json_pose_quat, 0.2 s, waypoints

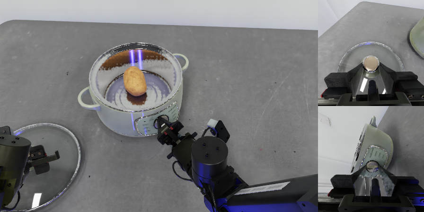R 390 -31 91, 82 51 -26, 1 -46 -89, 38. L 302 292 61, 64 29 -71, 38 -93 -4, 44. Camera 75 -35 606, 58 3 -81, 5 -100 0
{"right": {"position": [0.390, -0.031, 0.091], "rotation": [0.462, -0.757, 0.238, -0.397], "gripper": 0.038}, "left": {"position": [0.302, 0.292, 0.061], "rotation": [0.090, -0.908, -0.171, -0.371], "gripper": 0.044}}

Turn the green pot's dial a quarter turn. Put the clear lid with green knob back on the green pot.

{"right": {"position": [0.390, -0.031, 0.089], "rotation": [0.369, -0.791, 0.074, -0.482], "gripper": 0.018}, "left": {"position": [0.312, 0.291, 0.120], "rotation": [0.071, -0.903, -0.150, -0.396], "gripper": 0.022}}
